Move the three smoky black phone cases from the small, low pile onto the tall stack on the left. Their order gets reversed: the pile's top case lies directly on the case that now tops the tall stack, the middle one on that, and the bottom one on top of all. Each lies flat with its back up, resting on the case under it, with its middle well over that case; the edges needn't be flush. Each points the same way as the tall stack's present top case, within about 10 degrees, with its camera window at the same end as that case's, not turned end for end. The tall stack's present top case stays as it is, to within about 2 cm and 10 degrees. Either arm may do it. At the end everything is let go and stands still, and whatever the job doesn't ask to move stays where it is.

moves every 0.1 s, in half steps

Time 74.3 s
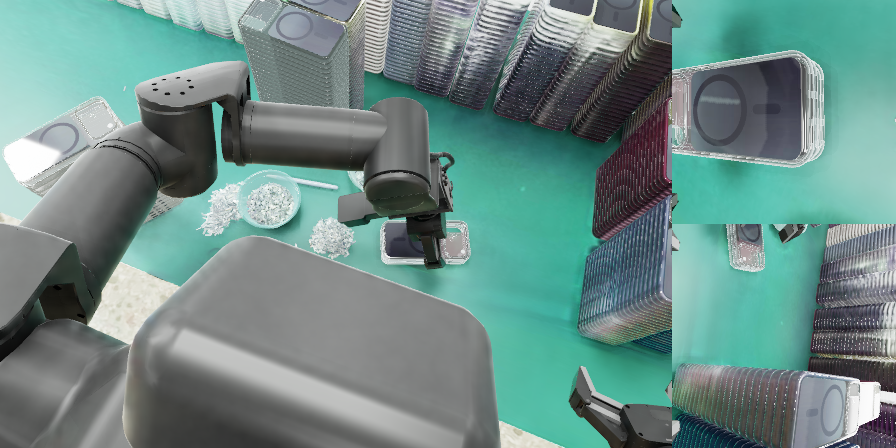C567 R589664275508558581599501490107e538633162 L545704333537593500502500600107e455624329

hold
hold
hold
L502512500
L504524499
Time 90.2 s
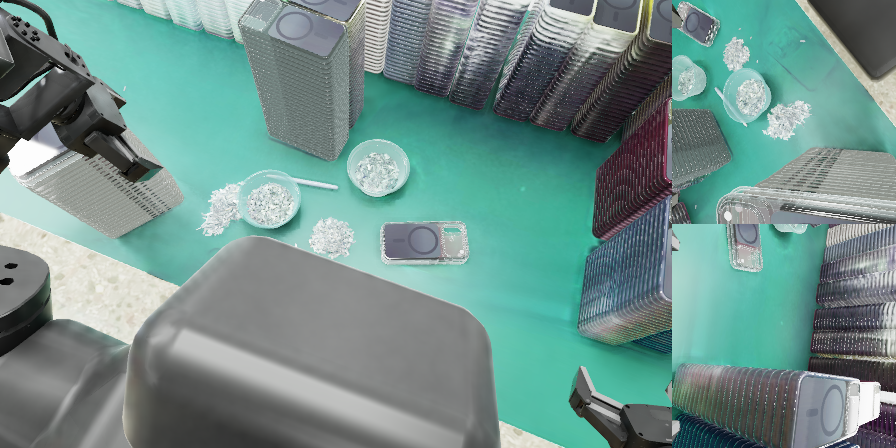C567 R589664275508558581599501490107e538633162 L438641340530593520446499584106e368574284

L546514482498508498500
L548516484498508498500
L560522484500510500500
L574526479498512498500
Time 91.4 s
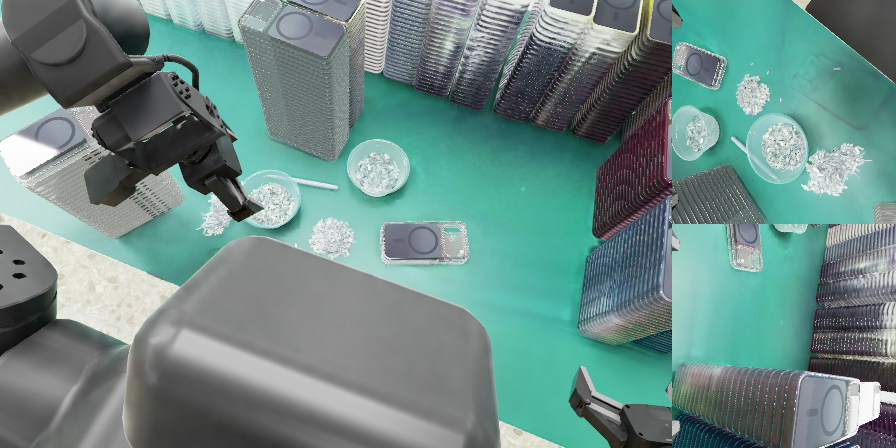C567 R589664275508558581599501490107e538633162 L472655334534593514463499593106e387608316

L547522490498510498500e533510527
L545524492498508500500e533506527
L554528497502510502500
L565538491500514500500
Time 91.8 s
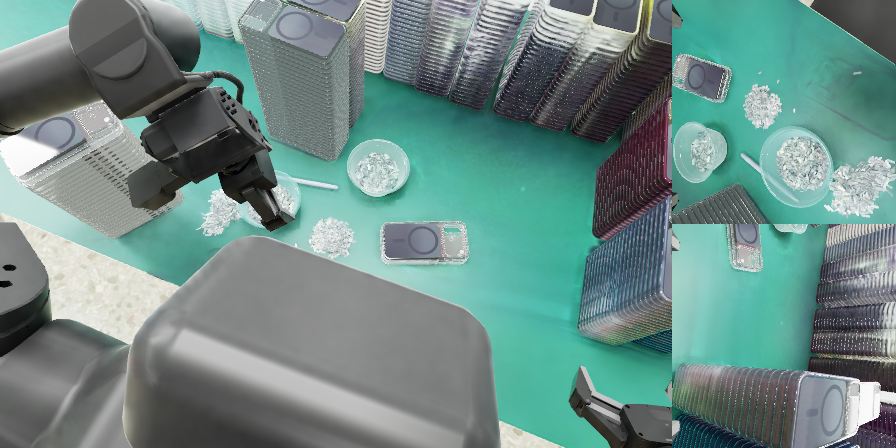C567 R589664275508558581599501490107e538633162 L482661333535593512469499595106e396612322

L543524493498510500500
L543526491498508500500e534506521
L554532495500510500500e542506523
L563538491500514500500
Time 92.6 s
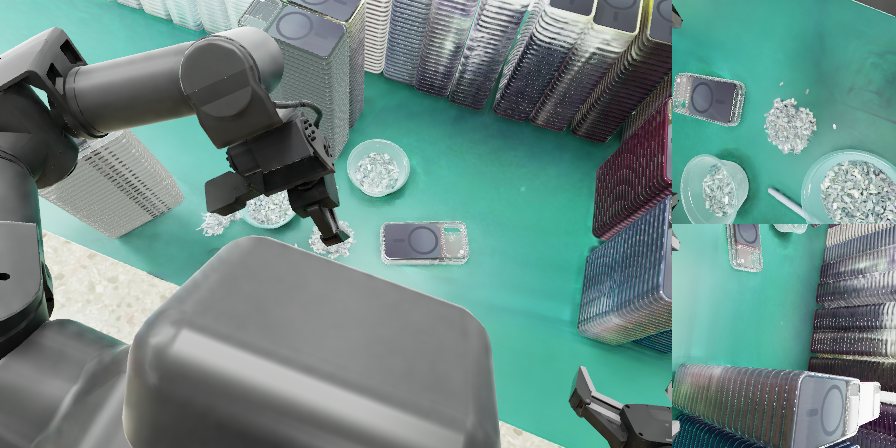C567 R589664275508558581599501490107e538633162 L503674332537593507481500598106e414619329

L538524496500508500500
L541526493498508500500
L552536497500510500500
L563544491498512500500e557496515
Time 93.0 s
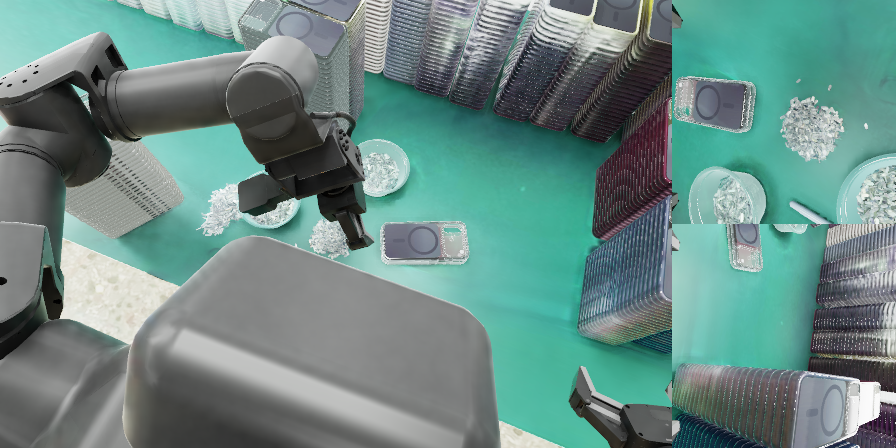C567 R589664275508558581599501490107e538633162 L511679333537593506486499599106e422620331

L539530491498508502500e535480516
L536526500502506502500
L551534500500508500500
L559542492498510500500
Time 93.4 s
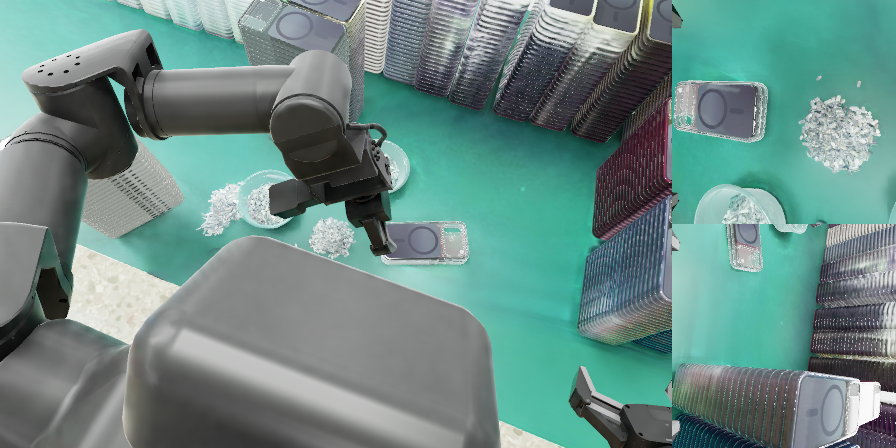C567 R589664275508558581599501490107e538633162 L521685332538592504491500600106e430619333

L539530493500506502500e540492507
L539530493500506502500e542490507
L549538502500508502500
L558544496500508500500
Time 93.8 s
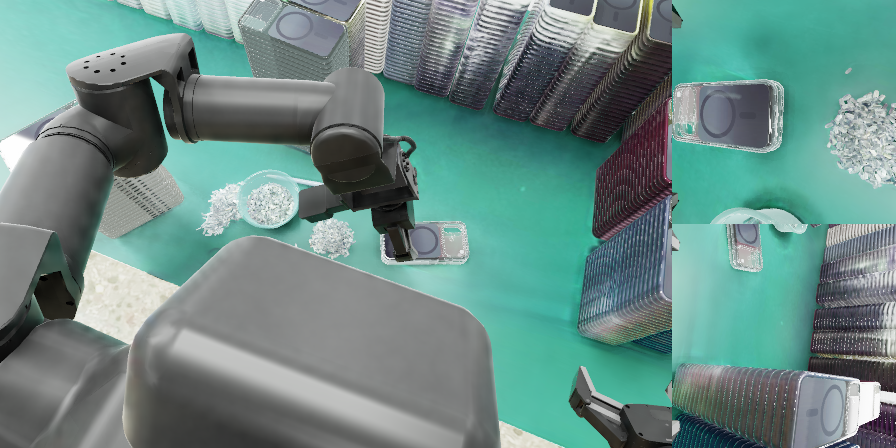C567 R589664275508558581599501490107e538633162 L532693332538593502496500600106e441619333

L536530496
L532528497500504502500
L534532498498506502500
L535532494
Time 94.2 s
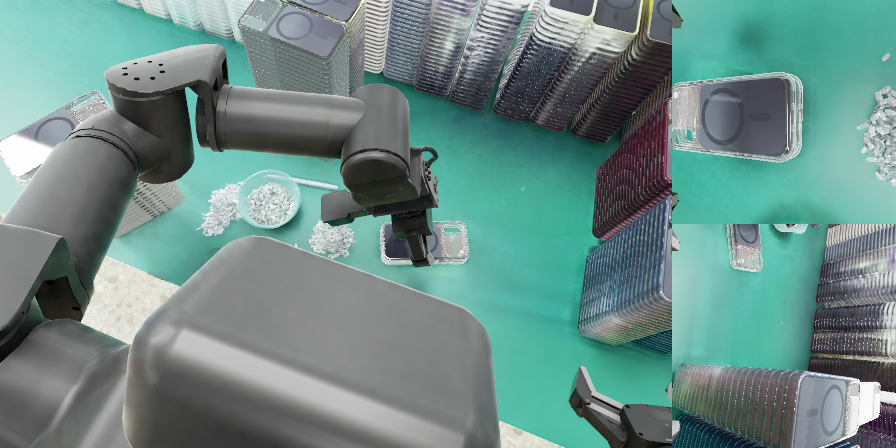C567 R589664275508558581599501490107e538633162 L539699332538593500499500600106e448621332

L522520500
L518518499
L516518497
L515518495
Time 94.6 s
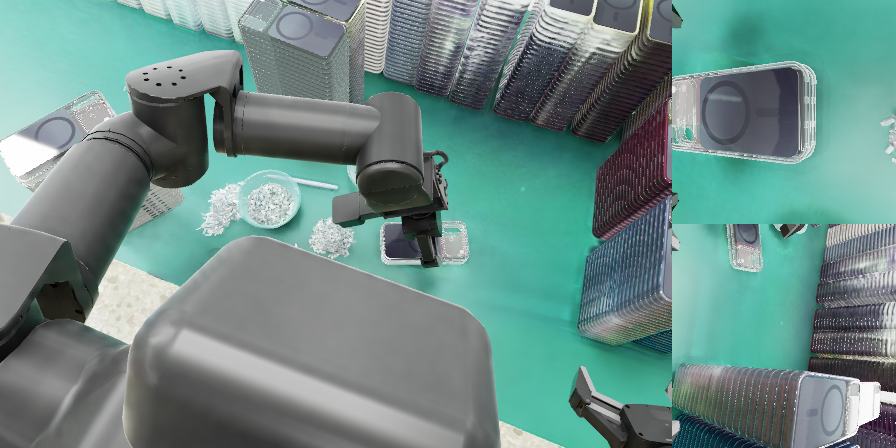C567 R589664275508558581599501490107e538633162 L543703333538593500499500600106e453621331

L512516496
L510512496
L505512495
L505512495
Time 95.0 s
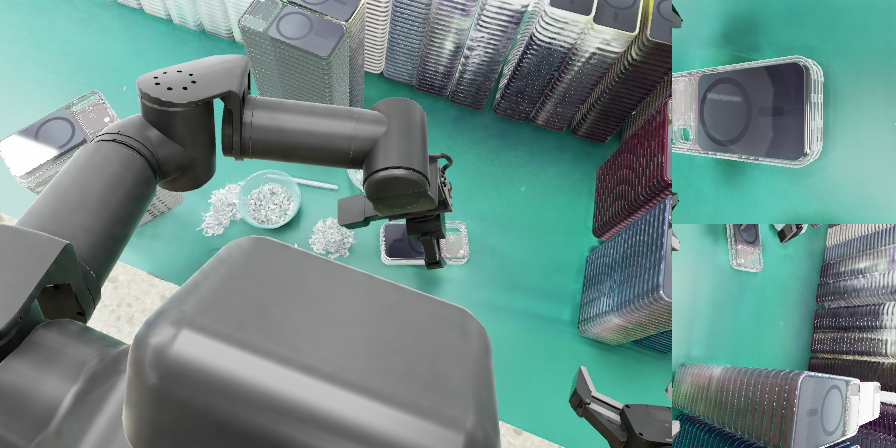C567 R589664275508558581599501490107e538633162 L545705333538593500499500600106e455622330

L506514497
L506512497
L503508495
L501504494
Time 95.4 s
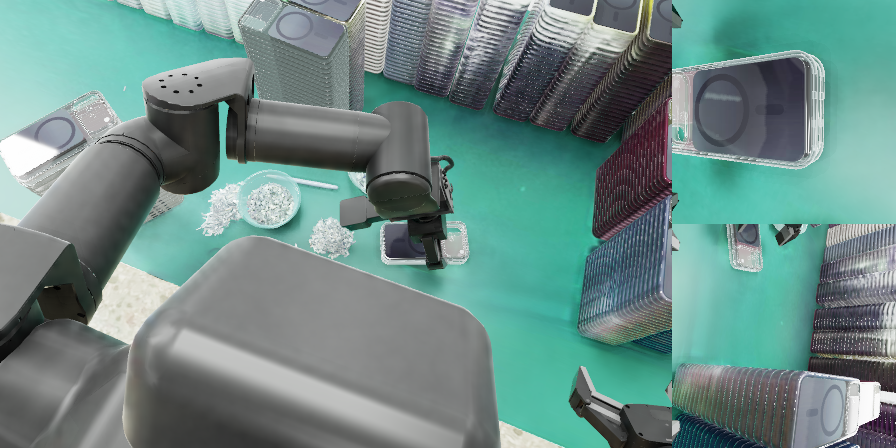C567 R589664275508558581599501490107e538633162 L546706333537593500499500600106e456623330

L501502494
L501502494
L501502496
L499502496
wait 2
L500514498
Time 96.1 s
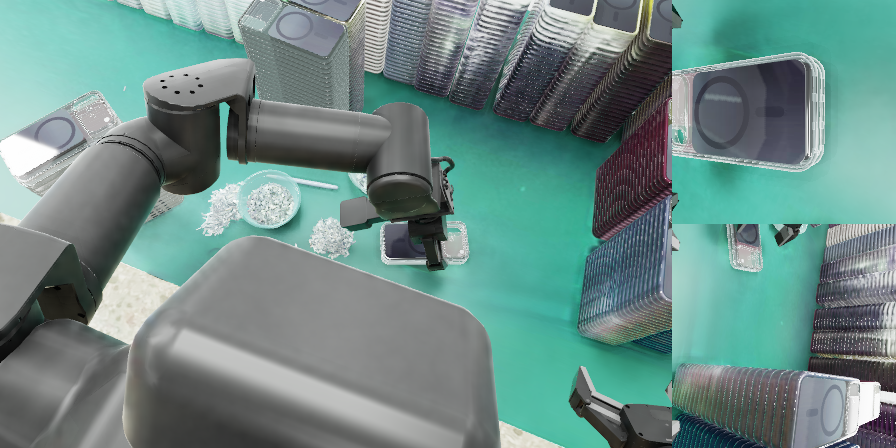C567 R589664275508558581599501490107e538633162 L546707333537593500499500600106e457623329

L500526500
L498526500500498500500
L498520500
L500514500500498500489
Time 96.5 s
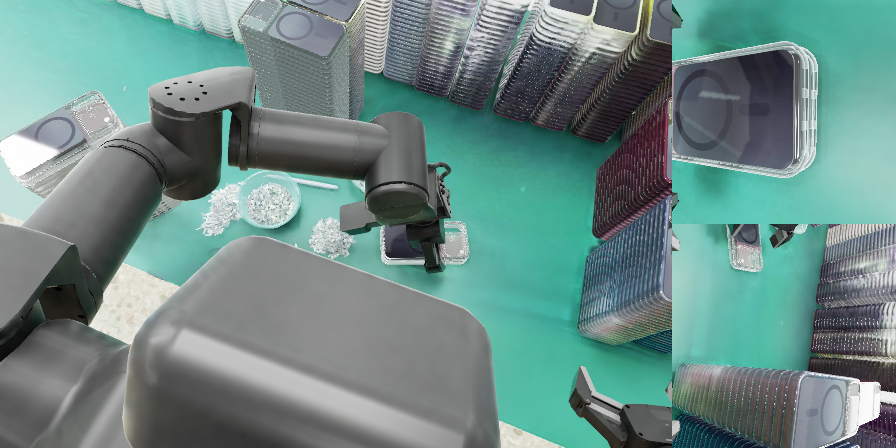C567 R589664275508558581599501490107e538633162 L546711333538593501498500600105e457625329

L500510498500500500489
L502504498500500500460
L500502498500500500464
L500502498500500500475
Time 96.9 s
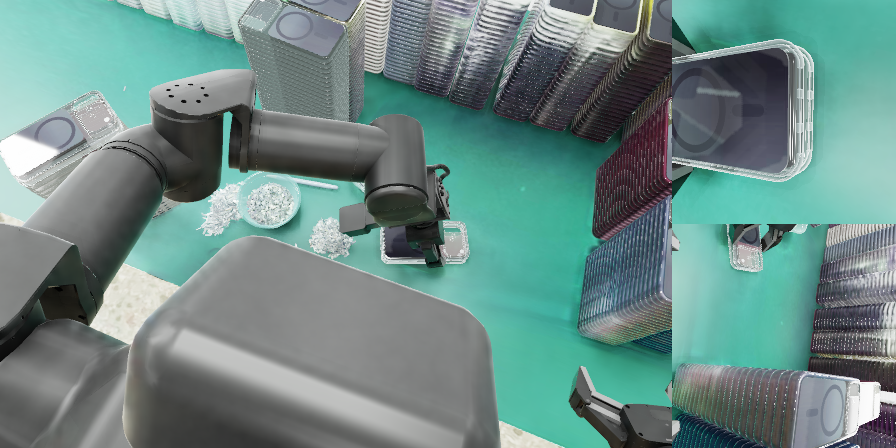C567 R589664275508558581599501490107e538633162 L546712333538593501498500600075e457625328

L500502498500500500488
L500496498500500500487
L499492496500500500487
L495478493
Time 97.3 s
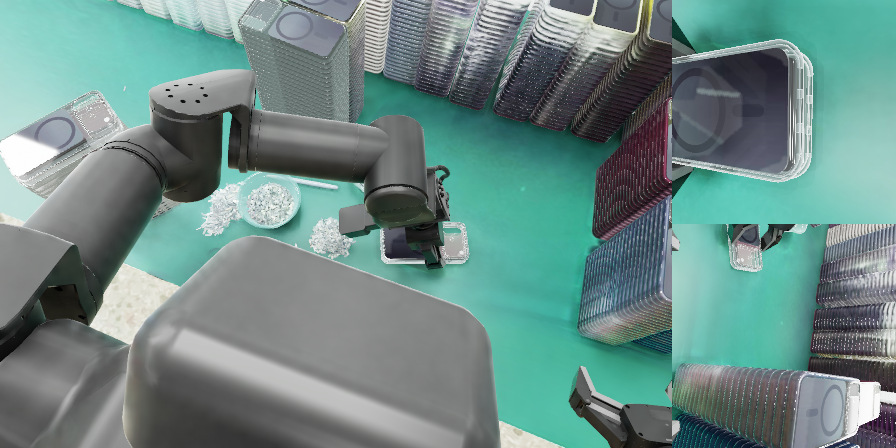C567 R589664275508558581599501490107e538633162 L545711332537593501498500600075e456625329

L491468493
L479454493
L464444492
L466452493
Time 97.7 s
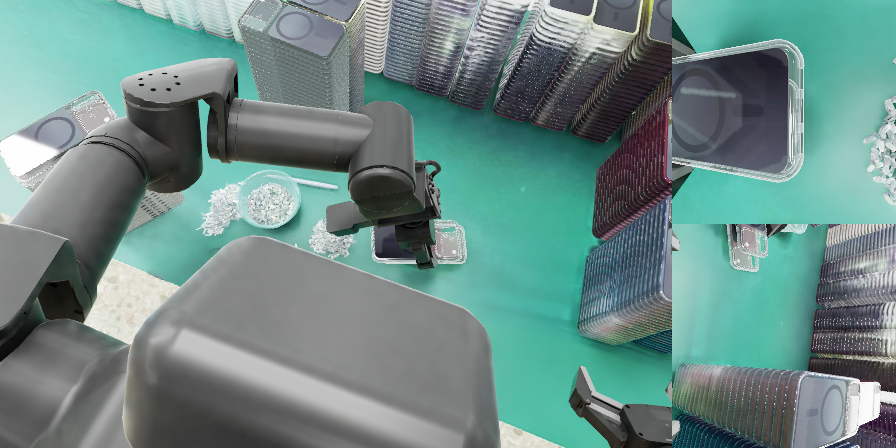C567 R589664275508558581599501490107e538633162 L541705330537593501498500600075e451623331

L477466496
L489482498
L498490502
L501494504
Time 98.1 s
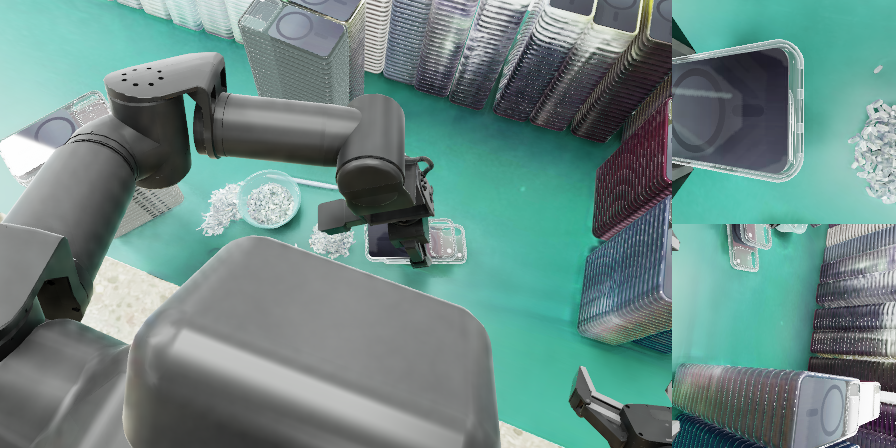C567 R589664275508558581599501490107e538633162 L538701330538593501498500600075e447623332

L500494502
L500498502
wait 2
L484484499
L467470495
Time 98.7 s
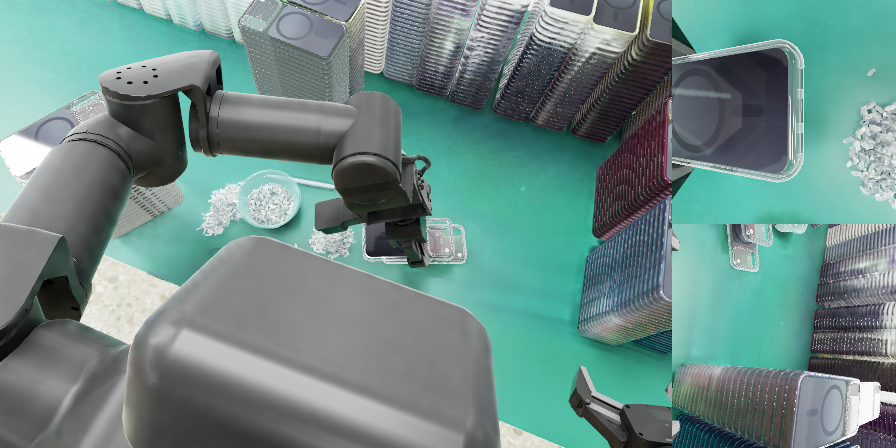C567 R589664275508558581599501490107e538633162 L535699329537593501498500600075e444622332

L444454493
L429444490
L415440490
L411440489
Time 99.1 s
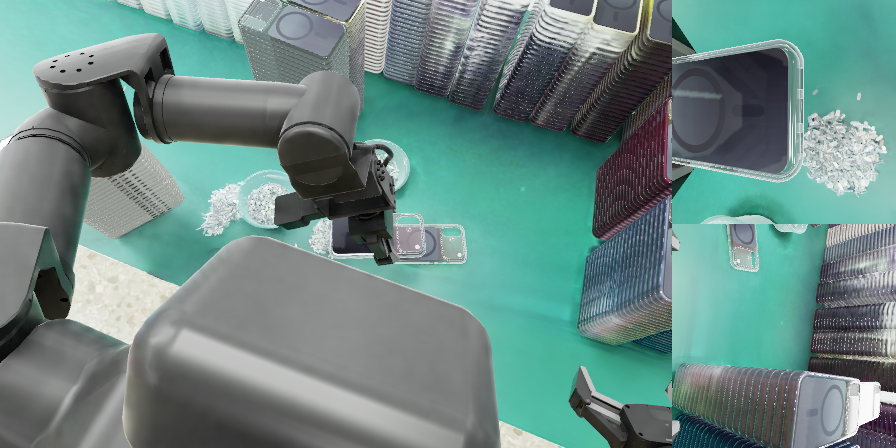C567 R589664275508558581599501490107e538633162 L520688327537593500498500600075e430618333

L421448491e421458503
L434456493e433458501
L436462495
L434464495
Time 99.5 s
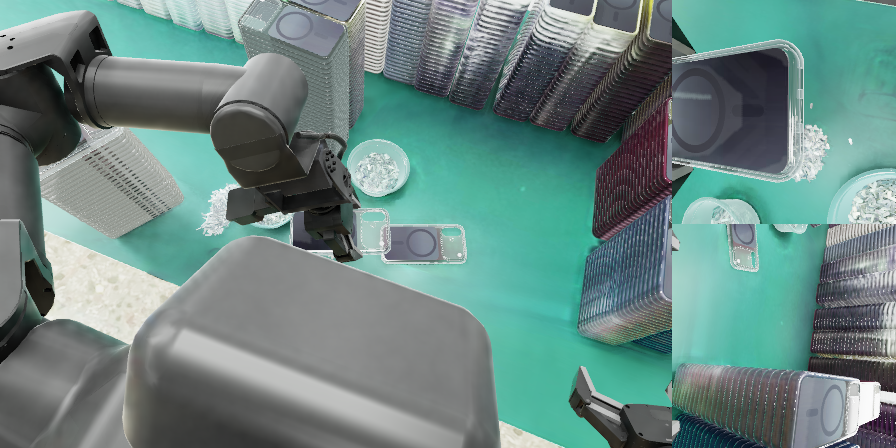C567 R589664275508558581599501490107e538633162 L506680325538593501498500600075e415611332

L437462497500496500490
L438462494500494500490
L436464495502492500490
L436464495502492500490
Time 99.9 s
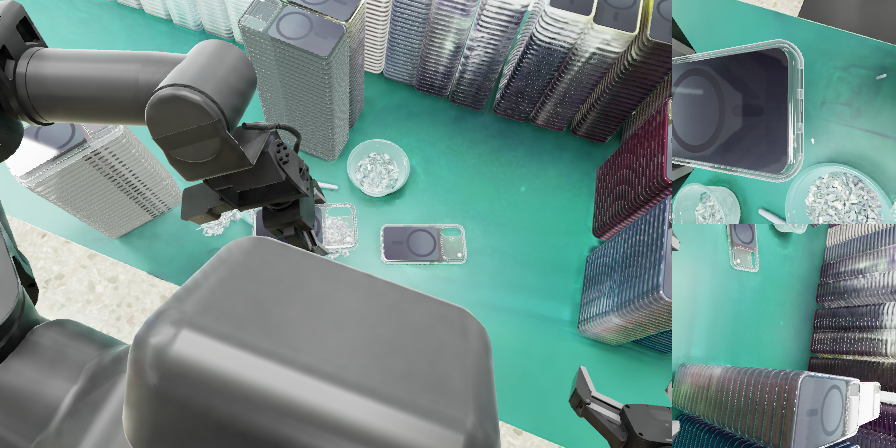C567 R589664275508558581599501490107e538633162 L493673323537593502493501600075e402606328

L436464495502492500490
L437464497502490500490
L435466497500488500490
L437466498502488500490
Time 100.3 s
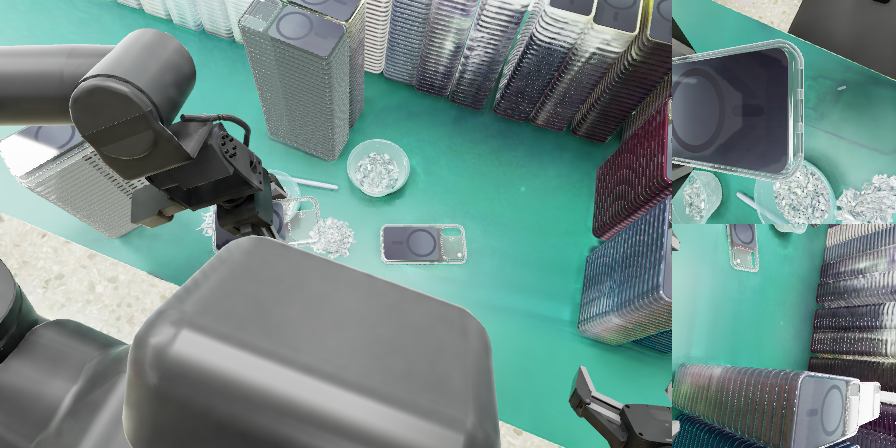C567 R589664275508558581599501490107e538633162 L479666322537593505486500599075e389600320

L437464498502488500490
L437464498500488500490
L435464501500488500490
L433464501502486500490
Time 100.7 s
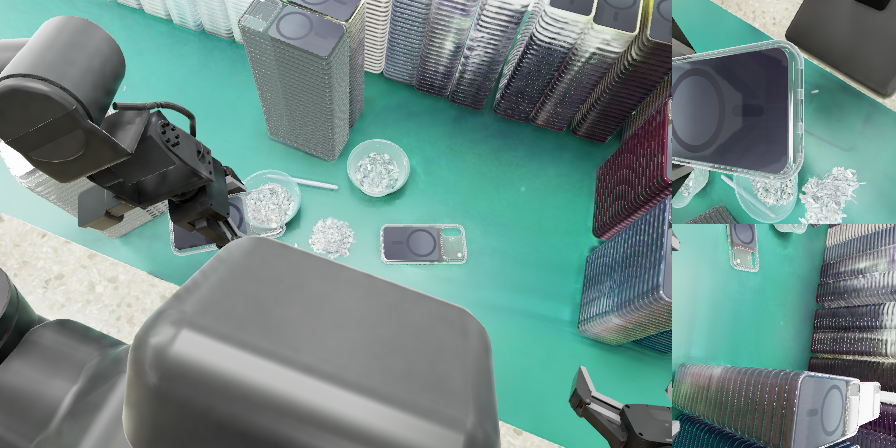C567 R589664275508558581599501490107e538633162 L466659322536593507477501597075e377593308

L434464503502486500490
L436464503502486500490
L434464507504486499490
L434466507502486500490
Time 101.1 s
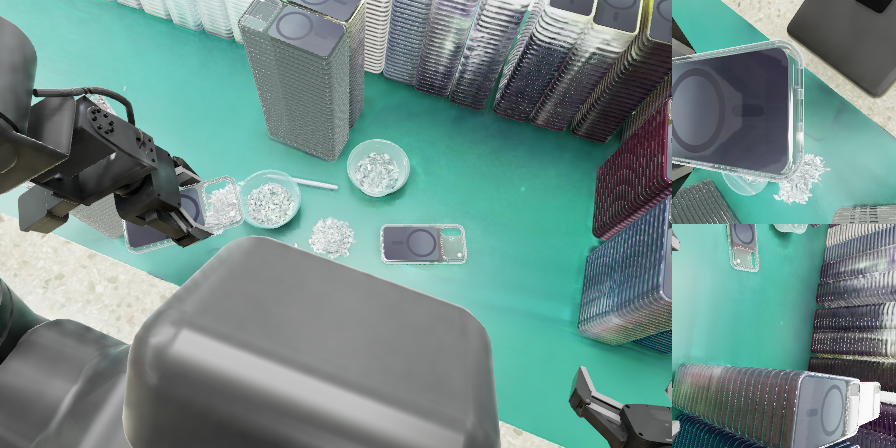C567 R589664275508558581599501490107e538633162 L453653322536593511468501595075e368587291

L433466509502484502490
L435464513502484502490
L436464515502486500490
L434466517502486500490e488478419
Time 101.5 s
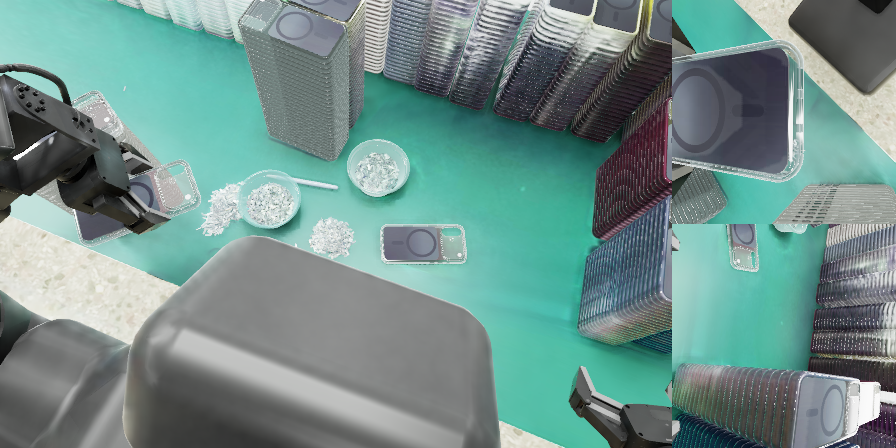C567 R589664275508558581599501490107e538633162 L440646324534593514459501591075e364584276

L437466521502486502490e494474428
L437468523502486502490
L436470527502486500490
L441472536500486500490
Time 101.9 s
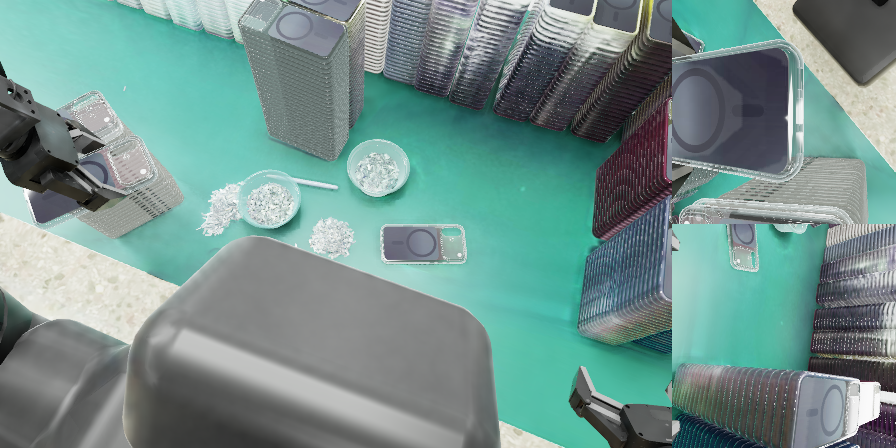C567 R589664275508558581599501490107e538633162 L427640329533593518451500587075e364580265

L447474545500486500490e506468487
L452474551502488500490e507460493
L450486551500490502490
L455494556498490500490
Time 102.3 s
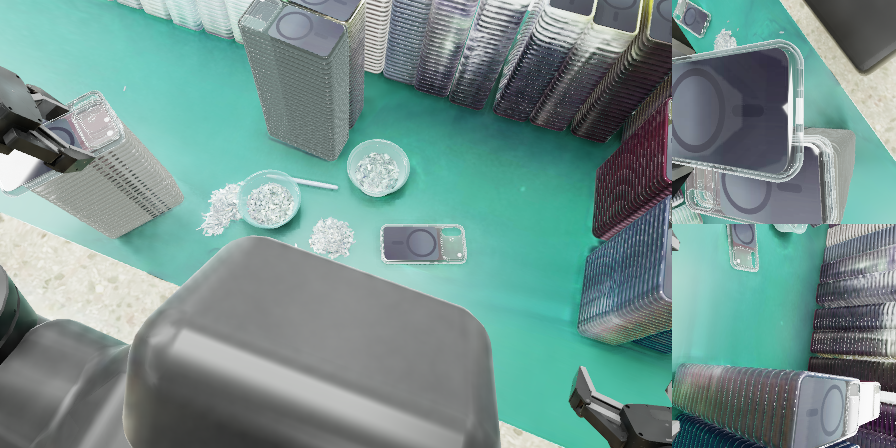C567 R589664275508558581599501490107e538633162 L417635339531593522444499583075e365575264

L461498557498490500490
L477500534e505484515
L484512525e503484508
L478522526500496500490
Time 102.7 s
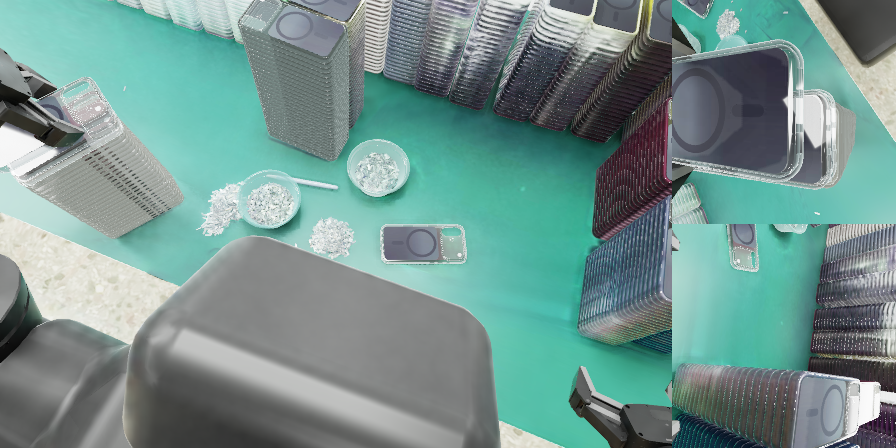C567 R589664275508558581599501490107e538633162 L412636347530593523441499581075e365574268

L478526524498494500490
L490516512
L495516507
L495520507
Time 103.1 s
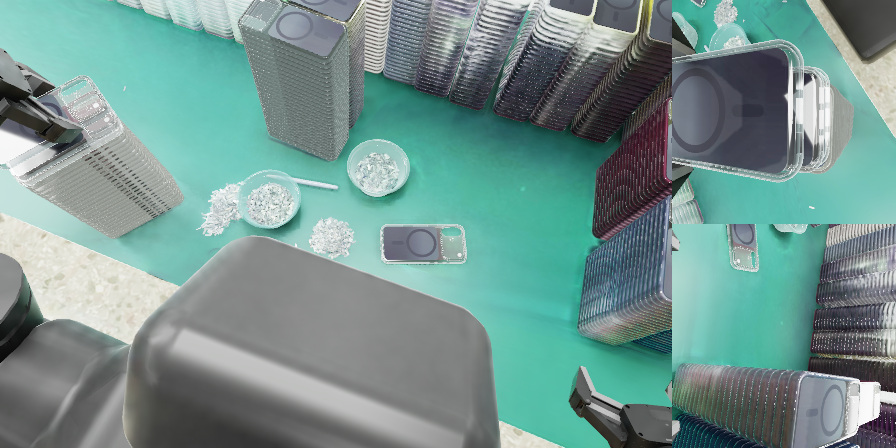C567 R589664275508558581599501490107e538633162 L410639350529593523439499579075e365574269

L495524505
L496518503
L498516502
L500514502
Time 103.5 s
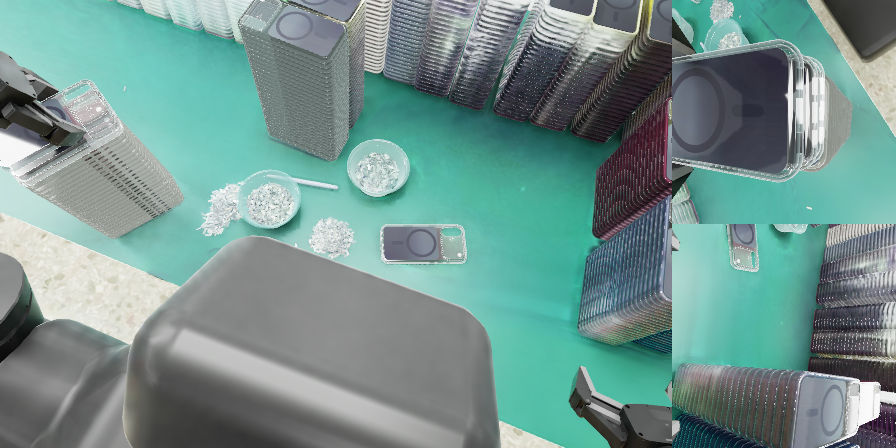C567 R589664275508558581599501490107e538633162 L409643351529593523439500579075e365574270

L500516500
L500512500
L500510500
L500510500
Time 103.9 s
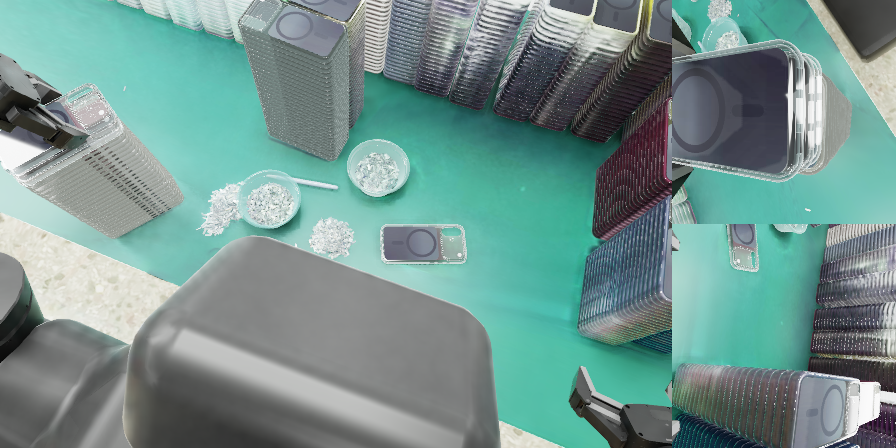C567 R589664275508558581599501490107e538633162 L409644351529593523439500579075e365575270

L500508500
L500504500
hold
hold
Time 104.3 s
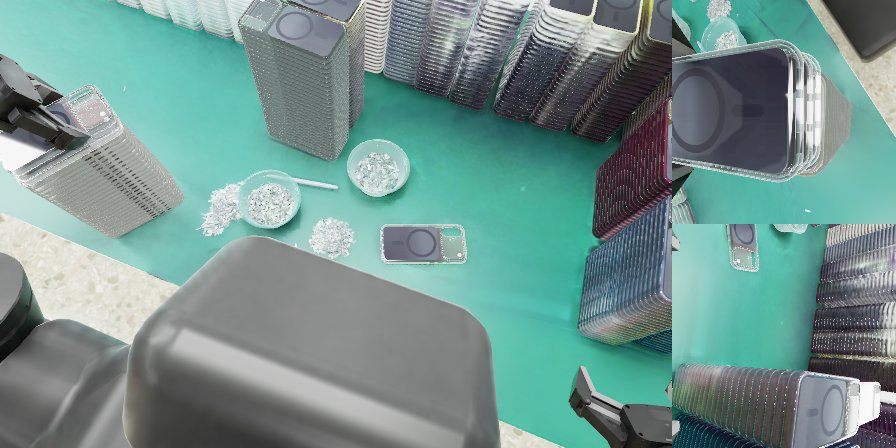C567 R589664275508558581599501490107e538633162 L409645351529593523439500579075e365575270

L500502500500498500532
L500502500500498500532
L502494498500500498526
L502488500500500498508
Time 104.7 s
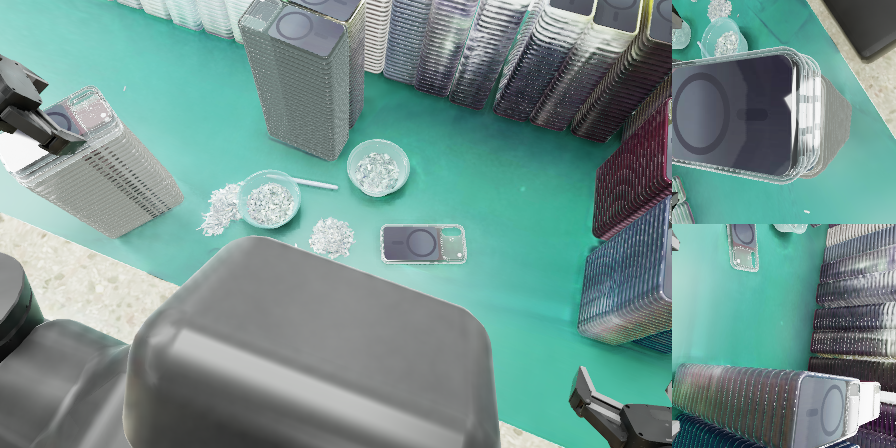C567 R589664275508558581599501490107e538633162 L409645351530593523439500579106e365575270

L512472496
L523458490500502500500
L546462484502506500500
L563474477502508500500
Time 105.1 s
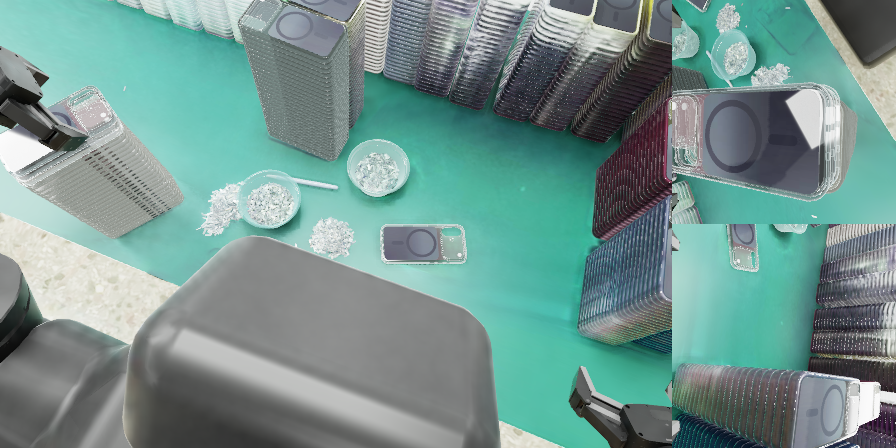C567 R589664275508558581599501490107e538633162 L415639348530593522440500580107e365575271

L557482478502508500500
L557490478502508500500e505488519
L562498473500508500500e506484523
L568504468498510500500
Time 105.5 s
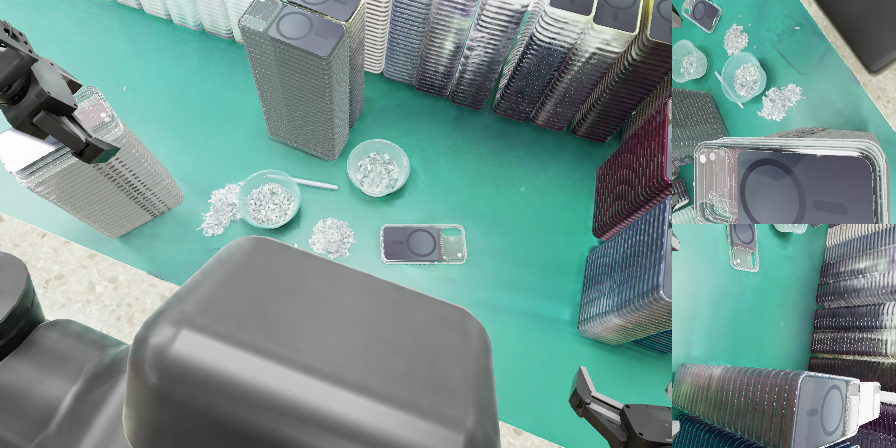C567 R589664275508558581599501490107e538633162 L426637344531593522443500582107e366574275

L541502481500506500500
L542506483500508500500
L555510479500510502500e510492535
L570514472500512500500e512496547
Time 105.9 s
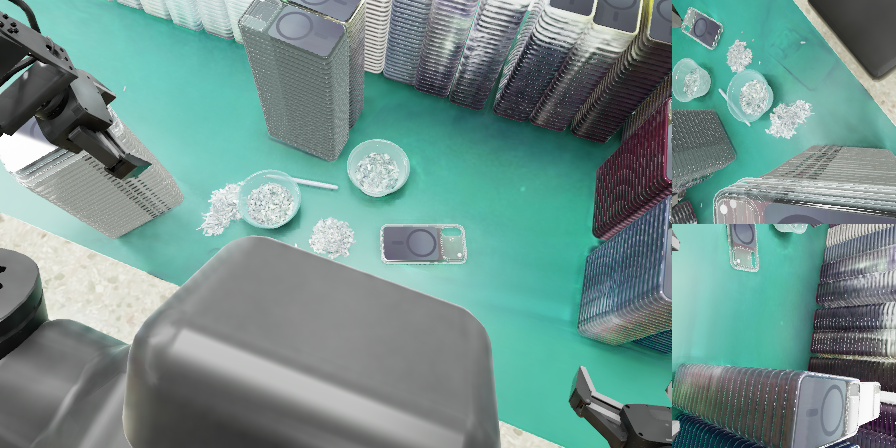C567 R589664275508558581599501490107e538633162 L438638339532593520448499585107e367575282

L541510481498508500500
L542516485498508500500
L556520484500510500500
L569526478498514498500e520544572
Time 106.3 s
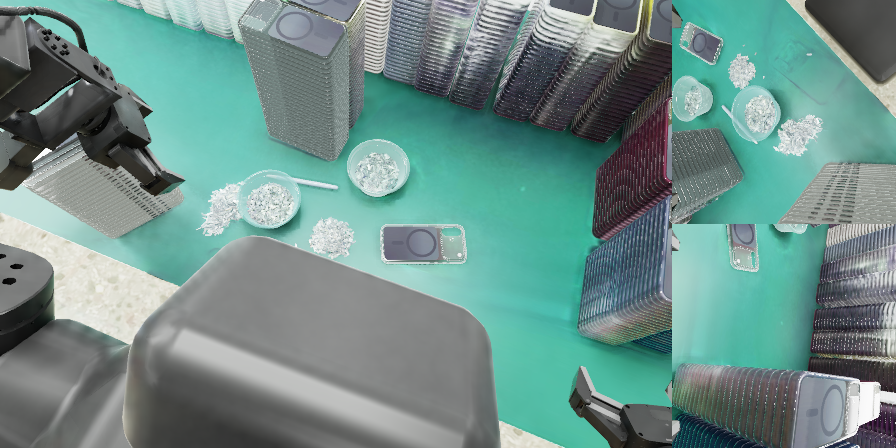C567 R589664275508558581599501490107e538633162 L446641336533593518453499588107e369578290

L542516487498508498500e516526544
L541518489498508500500
L555524491500510500500
L575532485497514496500
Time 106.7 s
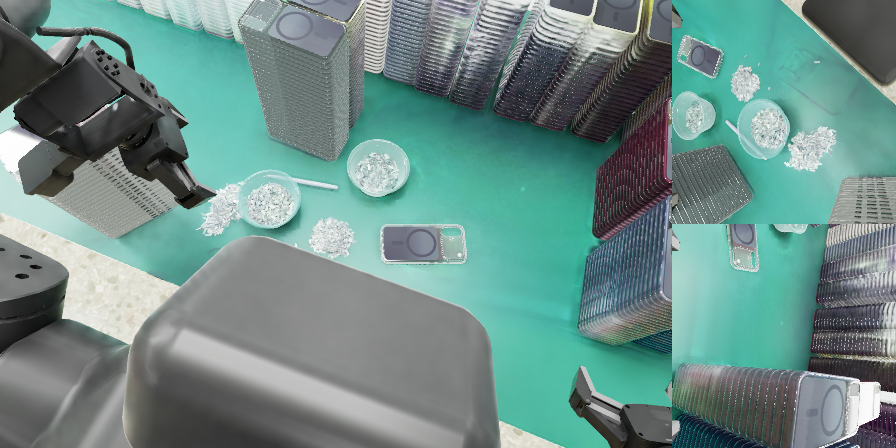C567 R589664275508558581599501490107e538633162 L458646334533593516459498591107e375593305

L545520490497508496500
L543520491498510498500
L552528495500510500500
L569536488498514498500
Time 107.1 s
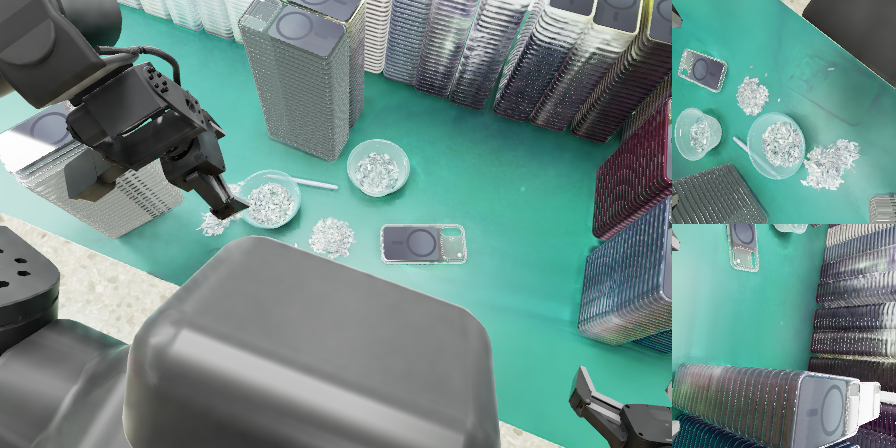C567 R589664275508558581599501490107e538633162 L468652333535593514466499594107e384604314

L541522493498508500500e529510528
L539522493498508500500e529504526
L548528498500512500500
L564538493500514500500
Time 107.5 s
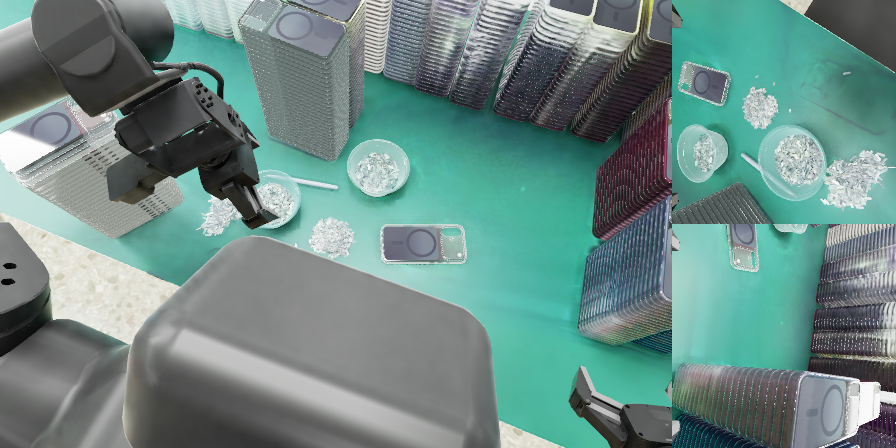C567 R589664275508558581599501490107e538633162 L476656332536593511471500596107e391608319

L540524495500508500500
L538524496498508500500e530504521
L551532500500510500500e541506526
L562540496500512500500
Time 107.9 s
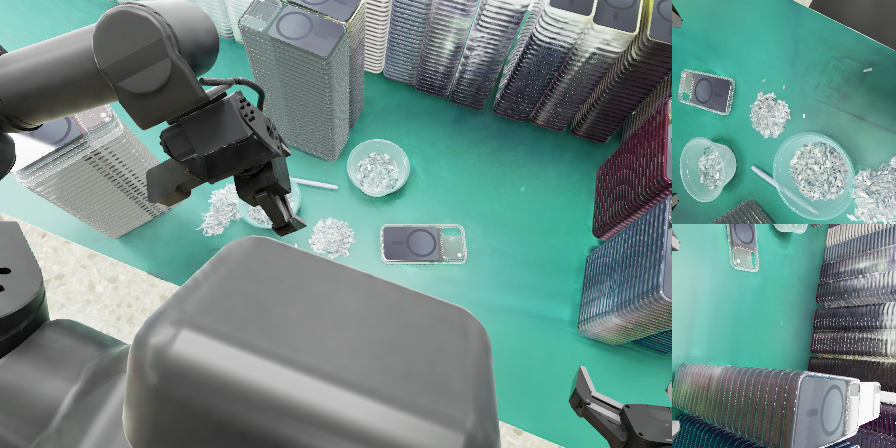C567 R589664275508558581599501490107e538633162 L488663332537593509478499598107e400612325

L537524494498508500500
L536526496498508500500
L549536500500510500500e542502521
L562542494498512500500e551502524
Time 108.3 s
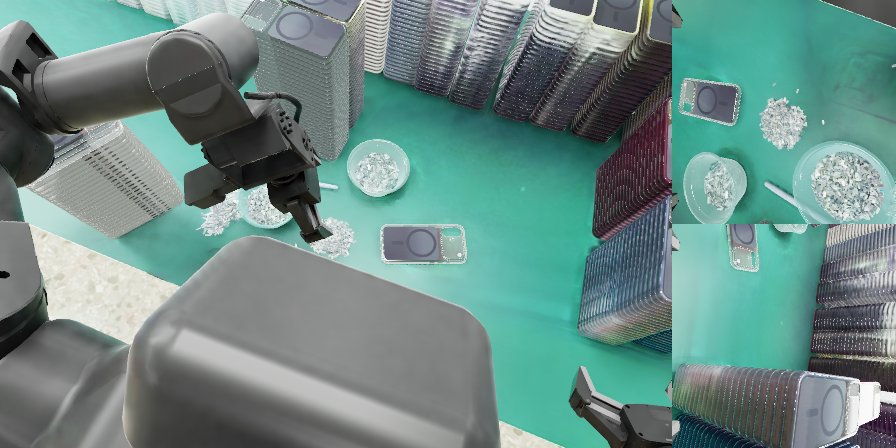C567 R589664275508558581599501490107e538633162 L496669332538592506484500599107e407616328

L534524498500508502500
L536526498498506500500
L549536502500508500500e543500517
L560544494498510502500e554496519
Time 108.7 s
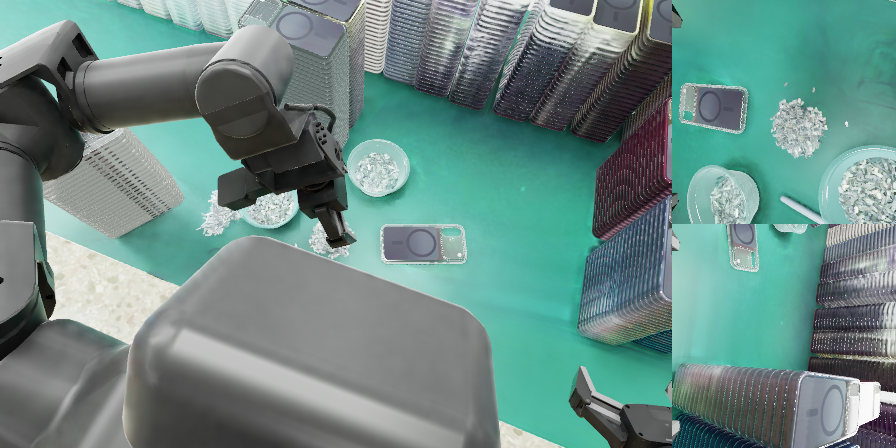C567 R589664275508558581599501490107e538633162 L506676332538593504490500599107e416617331

L532526499500506502500
L535526500500506500500
L547536502500506500500
L560544494498508500500e557498513
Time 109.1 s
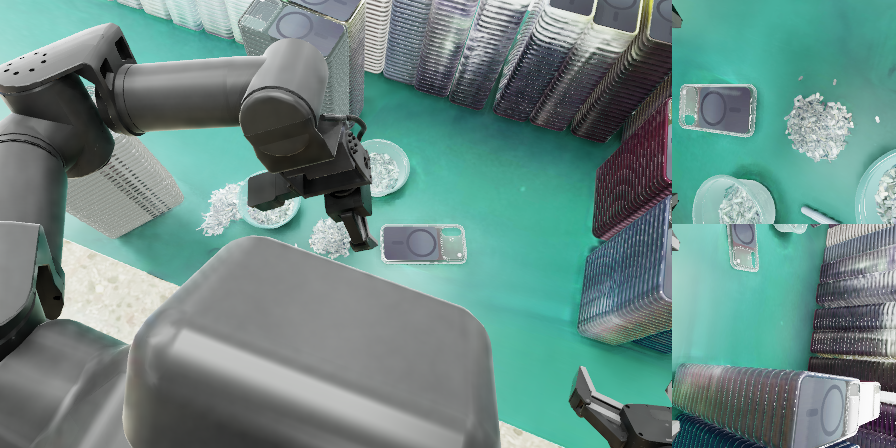C567 R589664275508558581599501490107e538633162 L514681333538592503494499600107e424618333

L534530494e535484512
L531528503502504502500
L547536504500504502500
L559544498
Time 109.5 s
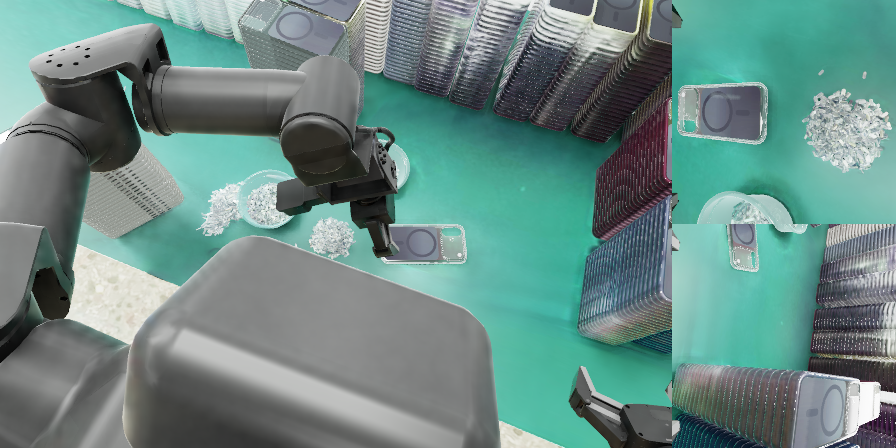C567 R589664275508558581599501490107e538633162 L525689333538593501497500600107e433618334

L534528498
L532532497
L547542500
L556550495e559510492
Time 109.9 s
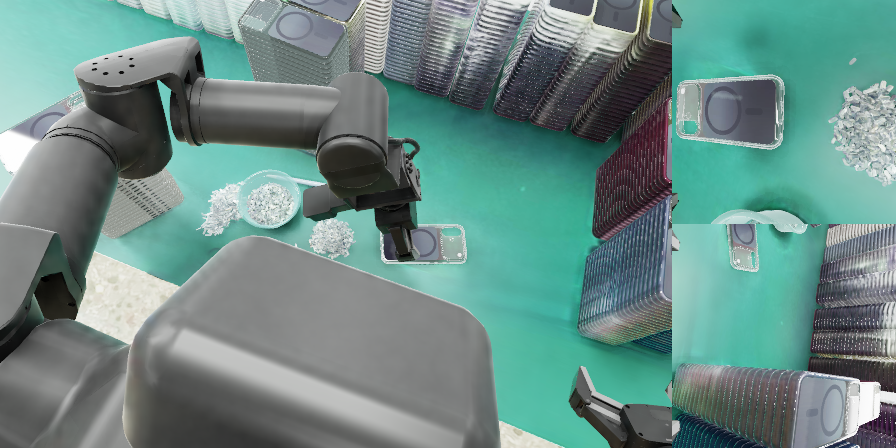C567 R589664275508558581599501490107e538633162 L534696333538593501497500600107e442620333

L532530497
L525526502
L531528505
L532530499
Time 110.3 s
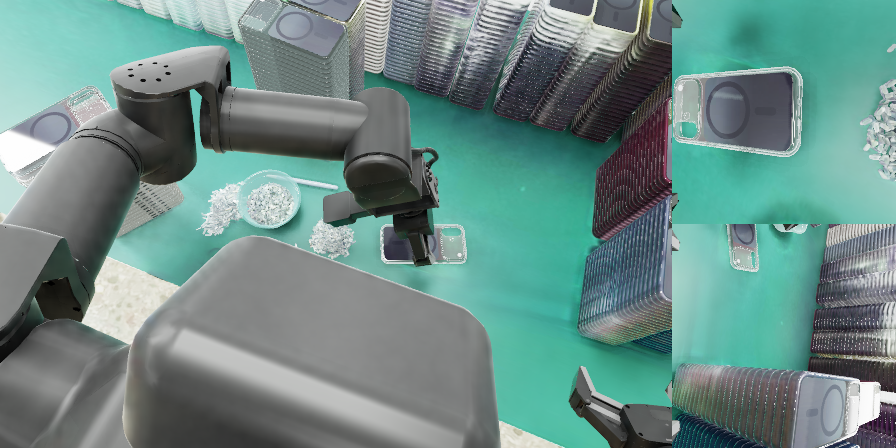C567 R589664275508558581599501490107e538633162 L540701333538593501498500600107e449621332

L520524497
L514520498
L514520498
L514518498
